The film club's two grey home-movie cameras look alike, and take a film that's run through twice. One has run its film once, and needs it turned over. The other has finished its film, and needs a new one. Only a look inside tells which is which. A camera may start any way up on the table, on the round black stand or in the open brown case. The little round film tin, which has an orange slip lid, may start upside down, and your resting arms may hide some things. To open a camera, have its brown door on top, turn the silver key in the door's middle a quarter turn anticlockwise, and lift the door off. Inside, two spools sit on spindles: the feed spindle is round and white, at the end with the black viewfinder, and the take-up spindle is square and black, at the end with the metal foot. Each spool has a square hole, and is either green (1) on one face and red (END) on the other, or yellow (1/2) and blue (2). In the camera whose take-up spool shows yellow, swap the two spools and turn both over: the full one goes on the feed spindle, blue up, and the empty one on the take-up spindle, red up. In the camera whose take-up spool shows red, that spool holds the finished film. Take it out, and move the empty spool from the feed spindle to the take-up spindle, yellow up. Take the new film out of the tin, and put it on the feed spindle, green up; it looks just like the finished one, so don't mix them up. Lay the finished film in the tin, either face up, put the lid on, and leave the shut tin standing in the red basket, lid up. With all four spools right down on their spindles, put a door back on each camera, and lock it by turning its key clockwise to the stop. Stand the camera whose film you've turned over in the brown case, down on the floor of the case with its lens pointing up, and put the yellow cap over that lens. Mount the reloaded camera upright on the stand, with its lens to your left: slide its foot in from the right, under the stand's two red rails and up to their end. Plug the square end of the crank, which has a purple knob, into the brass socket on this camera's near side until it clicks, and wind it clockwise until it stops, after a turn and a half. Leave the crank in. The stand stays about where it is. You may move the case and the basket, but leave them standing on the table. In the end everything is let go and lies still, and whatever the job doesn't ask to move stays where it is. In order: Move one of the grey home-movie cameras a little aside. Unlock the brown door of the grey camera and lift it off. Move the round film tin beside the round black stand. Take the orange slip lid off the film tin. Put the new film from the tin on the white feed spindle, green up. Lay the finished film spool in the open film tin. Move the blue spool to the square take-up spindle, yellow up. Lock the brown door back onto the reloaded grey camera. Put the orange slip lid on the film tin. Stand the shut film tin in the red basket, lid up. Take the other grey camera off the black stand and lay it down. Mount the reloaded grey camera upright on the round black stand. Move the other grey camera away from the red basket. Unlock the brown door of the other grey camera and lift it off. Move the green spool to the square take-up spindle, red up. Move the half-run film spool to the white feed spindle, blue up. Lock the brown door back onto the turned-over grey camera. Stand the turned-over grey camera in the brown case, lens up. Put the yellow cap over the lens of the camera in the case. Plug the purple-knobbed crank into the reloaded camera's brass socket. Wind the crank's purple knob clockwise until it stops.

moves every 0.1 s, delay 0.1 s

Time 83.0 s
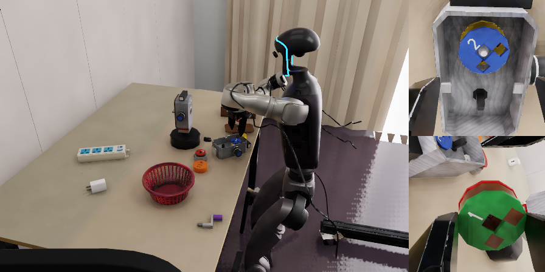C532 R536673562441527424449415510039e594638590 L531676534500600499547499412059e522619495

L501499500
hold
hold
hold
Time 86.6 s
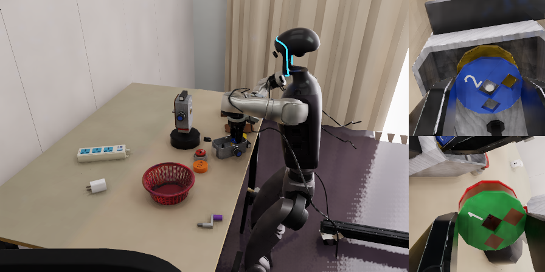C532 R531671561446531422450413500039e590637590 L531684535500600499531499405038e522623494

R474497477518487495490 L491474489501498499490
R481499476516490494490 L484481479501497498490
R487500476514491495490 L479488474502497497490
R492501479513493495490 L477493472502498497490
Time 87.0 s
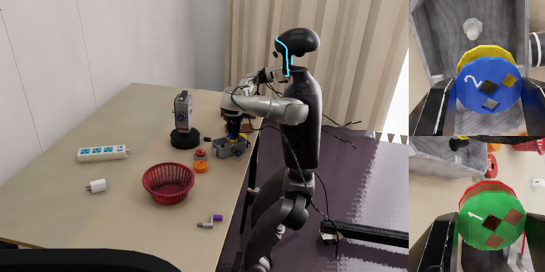C532 R524670554459550424447419475039e581633589 L525677528501600501535500406038e521619486

R493500478513493495490 L477495471502496497490
R495500479513493495490 L476496470503494496490
R496501479512493495490 L475496470504493496490
R498501480514493495490 L474496470505490495490
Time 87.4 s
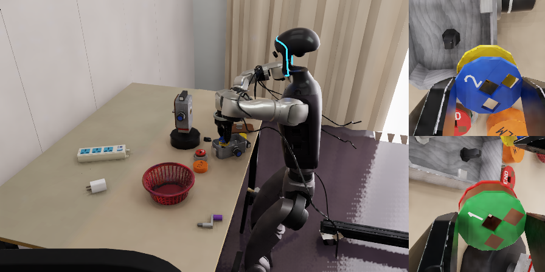C532 R523670547469564430446427458039e577630589 L516676517506600504543502410038e522618473

R500502481515494494490 L474495471506489495490
R502502484513495495490 L478495476506489495490
R504503484515495494490 L478494477508487495490
R504503485517494494490 L478494478508486495490
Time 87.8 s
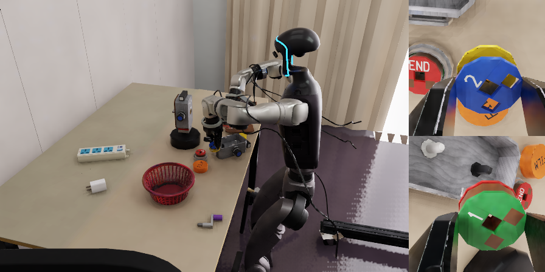C532 R523671542477576439444438444039e573628587 L508676508509599510553504416038e525619465

R503502488513495495490 L482494482507488496490
R505504490515496495490 L491495493505494498490
R507504491518496494490 L498496500503498499490
R508504490521495494490e482496488 L500497501
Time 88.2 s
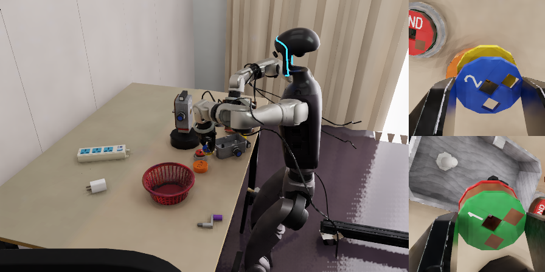C532 R526673538488589455445456429039e568625584 L503675503511598517563507423038e527620461

R509505493522497494490e481497487 L500498501
R508504495523497495490 L500498501
R506502497525498496490 L500498501
R506504498524499495490 L500498501
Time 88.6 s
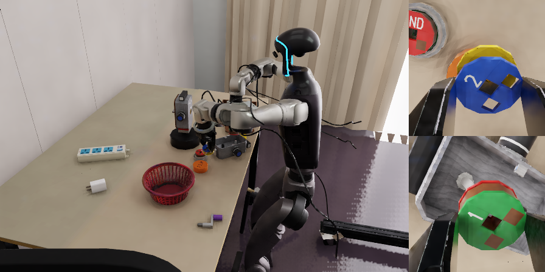C532 R530674535498598479446481418039e561624580 L503674503511598518563507423038e527620460

R505503499522500496490
R503502501517500498490
R500503502510500500490e492487488
R497505502505500501490e496488492
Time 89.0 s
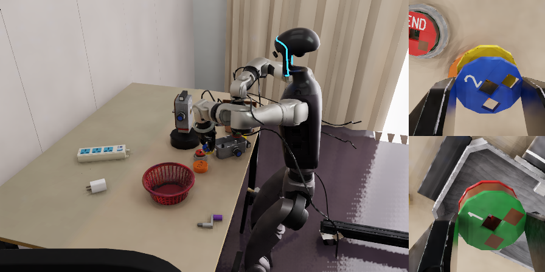C532 R532676535503600499446501416039e556621574 L503674503512598519564507423038e527620460

R498507500
R499507499
R497502499
R497500499
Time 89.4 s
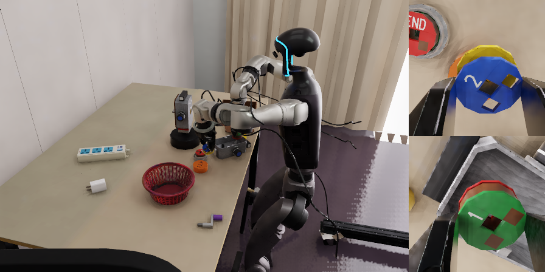C532 R532678535504600501446503416039e555619573 L503674503512598519564507423038e527620460

R497499499
R497499499
R497499499
R497499500
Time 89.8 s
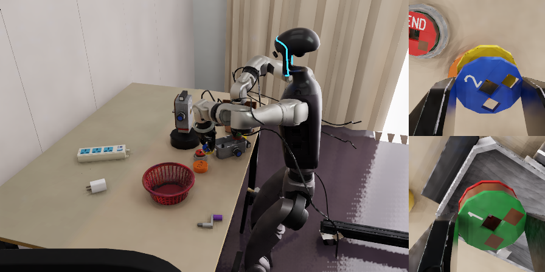C532 R532678535504600501446503416039e555620573 L503674503512598519564507423038e527620460

R497499500
R497499500
hold
hold
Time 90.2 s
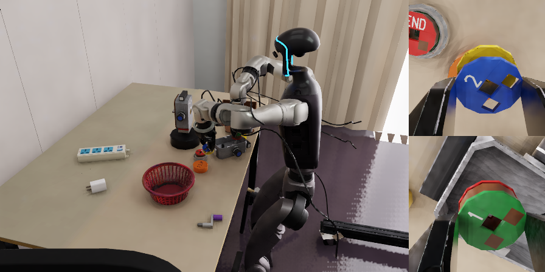C532 R532678535503600501446502416039e555620572 L503674503512598519564507423038e527620460

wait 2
R499503499
R499505498499500501490
R499506498
R500507499
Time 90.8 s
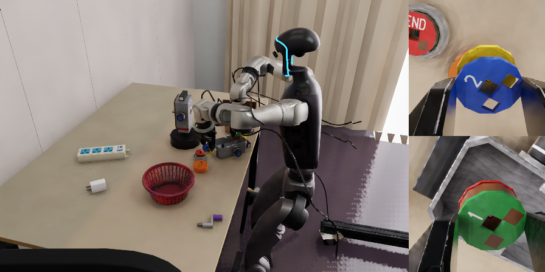C532 R531678535501600501446501416039e554620572 L503674503512598519564507423038e527620460

R501507499
R501507500e499498498
R501507500e499497498
R502506501
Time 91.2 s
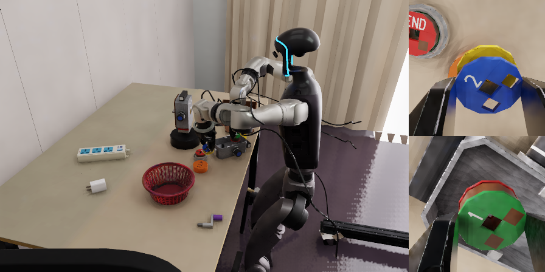C532 R530680534500600501446501416039e554620572 L503674503512598519564507423038e527620460

R503506500
R502506500
R502507500
R502509500
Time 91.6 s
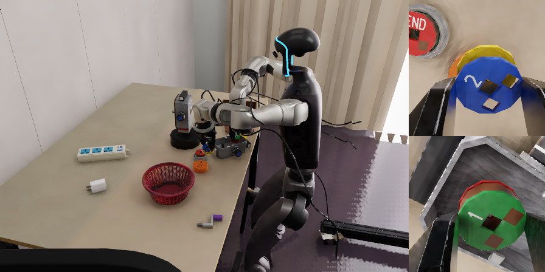C532 R530682534501600501446501416039e553620571 L503674503512598519564507423038e527620460

R502510500
R501509501
R501509500
R501509500
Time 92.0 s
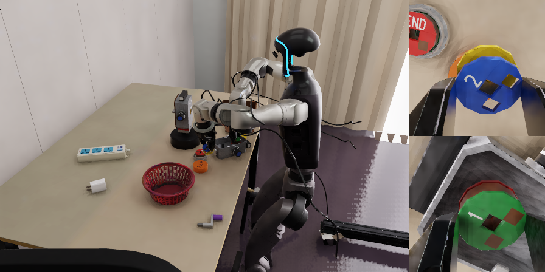C532 R531684534501600500446501416039e553621571 L503674503512598519564507423038e527620460

R501508500
R501505500
R501503500
R501502500
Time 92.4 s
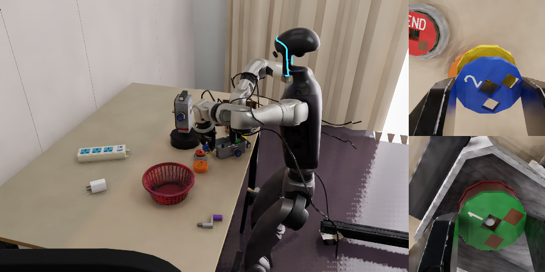C532 R531686534501600500446501416039e553622571 L503674503512598519564507423038e527620460

R501502500
R501502500
R501502500
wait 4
R500500500500501500514
R500500500500501500506
